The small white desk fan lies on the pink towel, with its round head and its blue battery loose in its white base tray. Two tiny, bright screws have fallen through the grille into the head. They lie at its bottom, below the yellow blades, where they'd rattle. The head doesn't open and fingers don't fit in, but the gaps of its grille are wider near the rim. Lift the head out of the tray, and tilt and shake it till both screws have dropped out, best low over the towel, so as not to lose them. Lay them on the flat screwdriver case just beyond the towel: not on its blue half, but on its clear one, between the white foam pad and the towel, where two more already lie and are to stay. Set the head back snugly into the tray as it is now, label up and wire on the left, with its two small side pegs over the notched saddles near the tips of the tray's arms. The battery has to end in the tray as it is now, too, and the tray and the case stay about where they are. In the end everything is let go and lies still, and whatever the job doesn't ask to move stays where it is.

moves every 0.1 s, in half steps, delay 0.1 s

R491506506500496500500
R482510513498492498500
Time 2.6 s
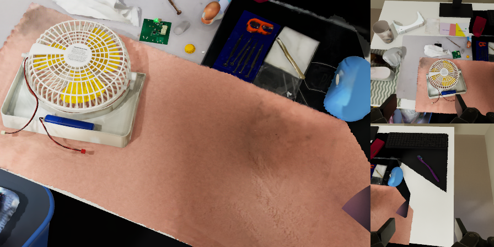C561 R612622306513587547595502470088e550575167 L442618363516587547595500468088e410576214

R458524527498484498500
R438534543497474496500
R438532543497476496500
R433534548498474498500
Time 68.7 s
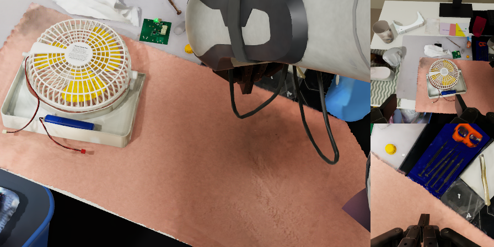C561 R533707378500600499598501522003e554572283 L442618363516587547595500468088e410576214

R500504502
R499500506
R497500509
R497500507
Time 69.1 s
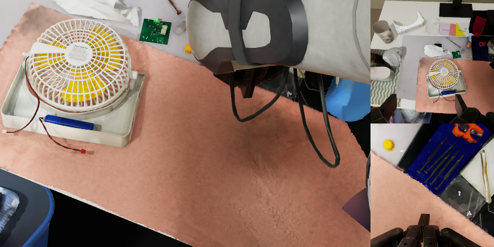C561 R533707377500600498598501522003e554572283 L442618363516587547595500468088e410576214

R499500506
R499502504
hold
hold
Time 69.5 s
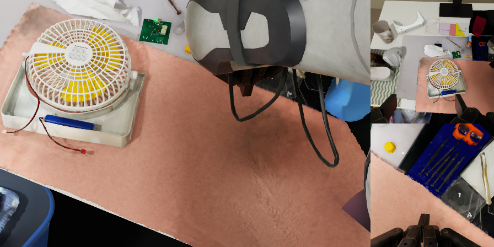C561 R533707378500600499598500522003e554572283 L442618363516587547595500468088e410576214

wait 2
R509502505
R513504508
R529504517
R543506527
R559508539
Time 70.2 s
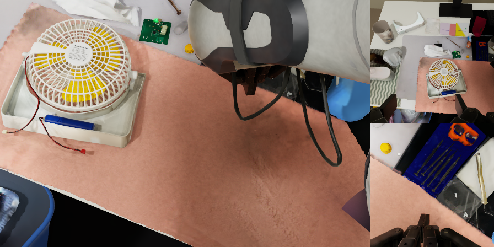C561 R535707378501600500598499521003e554572283 L442618363516587547595500468088e410576214

R569510549
R569516551
R563522548498494502498
R543532538498494502498
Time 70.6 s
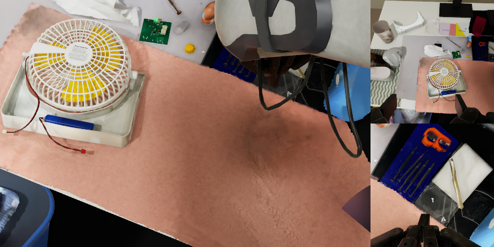C561 R546707384501600501598498520003e557574285 L442618363516587547595500468088e410576214

R525536530496494503498
R510536523496494503498
R499532518499494504498
R496524515499494504498
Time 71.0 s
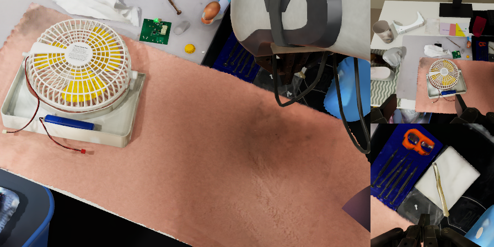C561 R550712386502600500598498520003e558576288 L442618363516587547595500468088e410576214

R496516515499494504498
R496510513499494504498
R496508515499496504498
R496506513499496504498
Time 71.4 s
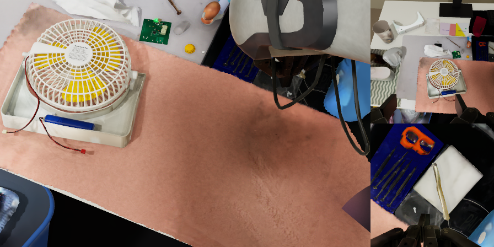C561 R550713386502600500598498520003e558578289 L442618363516587547595500468088e410576214

R496508513499496504498
R496508511499496504514
R497506507499498504511
R498504502499498504511
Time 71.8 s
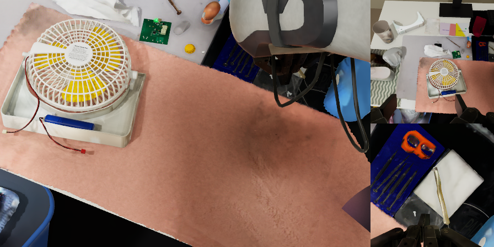C561 R550714388501600501597499522015e559579290 L442618363516587547595500468088e410576214

hold
R495500495
R495500495
R495500495
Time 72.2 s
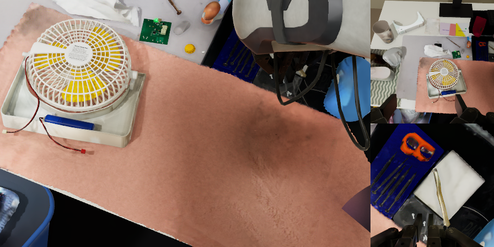C561 R550714388500600500597499523013e560579290 L442618363516587547595500468088e410576214

R497500494
R497500494
R497500496
R499500496
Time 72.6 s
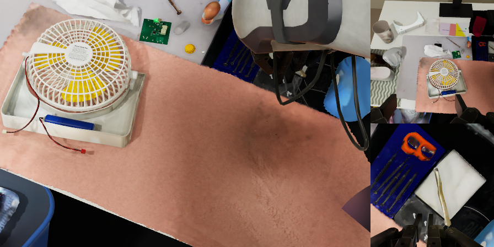C561 R550714388500600500597500523013e560579290 L442618363516587547595500468088e410576214

R499494496
R499488496
R499472494
R501456494
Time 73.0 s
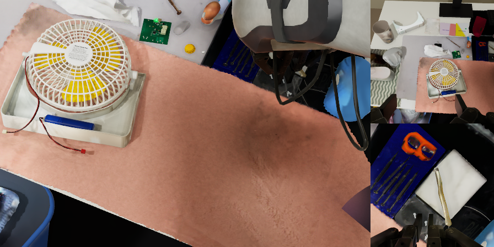C561 R550714388500600500597500523013e560579290 L442618363516587547595500468088e410576214

R503432483
R506412473
R511404458
R517406443
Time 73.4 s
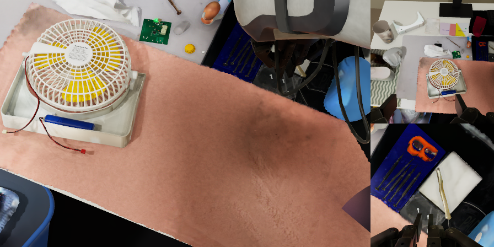C561 R549706387499600499597501523013e560575287 L442618363516587547595500468088e410576214

R519426440
R519444444
R520464458
R517478471
